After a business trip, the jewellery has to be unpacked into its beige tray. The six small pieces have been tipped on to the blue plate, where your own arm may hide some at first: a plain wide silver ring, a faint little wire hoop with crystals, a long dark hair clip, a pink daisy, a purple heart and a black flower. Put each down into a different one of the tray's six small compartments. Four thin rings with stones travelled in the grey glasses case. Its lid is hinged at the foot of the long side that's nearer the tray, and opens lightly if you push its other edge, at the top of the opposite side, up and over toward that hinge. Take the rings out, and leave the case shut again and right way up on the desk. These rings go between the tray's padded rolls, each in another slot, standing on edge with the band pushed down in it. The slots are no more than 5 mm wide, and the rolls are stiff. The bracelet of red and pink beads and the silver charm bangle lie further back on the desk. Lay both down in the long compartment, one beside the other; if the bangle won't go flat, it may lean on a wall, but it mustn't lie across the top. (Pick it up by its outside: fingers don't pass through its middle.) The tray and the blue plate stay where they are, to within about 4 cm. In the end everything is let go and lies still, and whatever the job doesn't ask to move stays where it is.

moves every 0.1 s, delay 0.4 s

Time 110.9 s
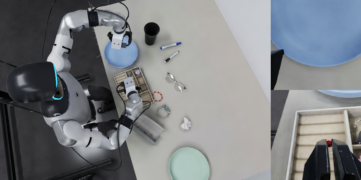C575 R484718321465553577593509536005e477685246 L480703368499600500401499516083e435651362

R502501497
R502502497
R502502497
R502503498
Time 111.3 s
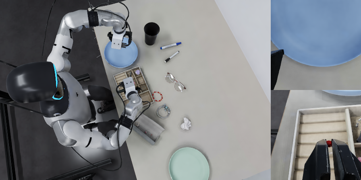C575 R484718320464554576592510537005e477685245 L480703368499600500401499516083e435651362

R502503498
R502504498
R501504499
R501504499
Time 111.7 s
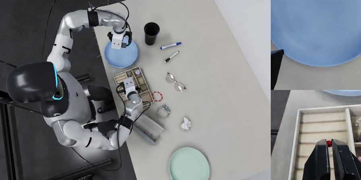C575 R484718320464553577592510537005e477685245 L480703368499600500401499516083e435651362

R501504498
R501504498
R501504499
R501504498
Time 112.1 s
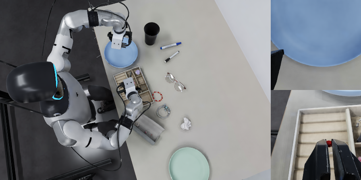C575 R484718320463552577592510538005e477685245 L480703368499600500401499516083e435651362

R501504498
R501504498
R501504498
R501504498
R501504498
R501504498
R501504498
R501504498
R501504498
R501504498
R501502499499502501500
R501500500
R501499500
R501498499
R501498499
R501499498
R502500499
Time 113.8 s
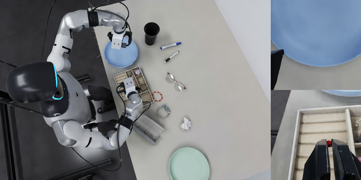C575 R484718320464553577592510537005e477685245 L480703368499600500401499516083e435651362

R502501499
R502502498
R501502499
R501502499
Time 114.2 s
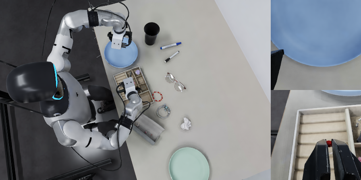C575 R484718320464553577593510536005e477685245 L480703368499600500401499516083e435651362

R501503499
R501503499
R501504500
R501504500
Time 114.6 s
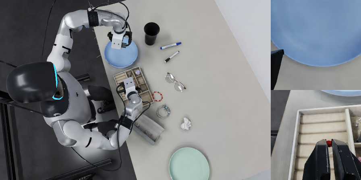C575 R484718320464553577593510537005e477686245 L480703368499600500401499516083e435651362

R501504499
R501504498
R501504498
R501504498
R501504498
